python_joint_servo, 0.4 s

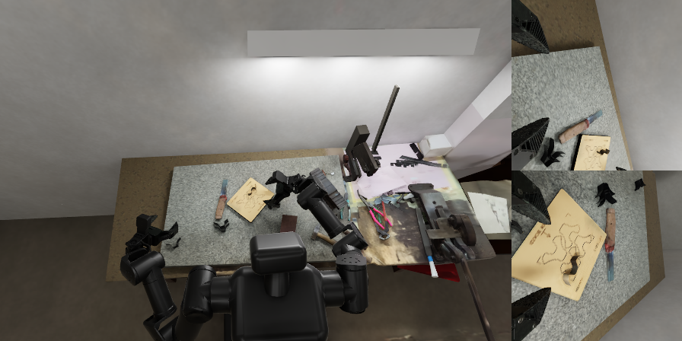R joints -34 -20 36 -85 3 34 60, 519 7 61, 15 73 -67, 98 -20 0, 95. L joints 18 21 46 -133 -5 55 -69, 376 445 171, 75 -29 -59, -37 -93 -1, 95. Camera -100 46 1393, 50 -1 -87, -5 -100 -2
right.servo_j([-0.601, -0.343, 0.631, -1.480, 0.049, 0.592, 1.050])
right.gripper.move(0.095)
left.servo_j([0.317, 0.359, 0.796, -2.314, -0.084, 0.958, -1.211])
left.gripper.move(0.095)

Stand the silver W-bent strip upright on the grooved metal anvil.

right.servo_j([-0.724, -0.322, 0.740, -1.323, -0.049, 0.526, 1.016])
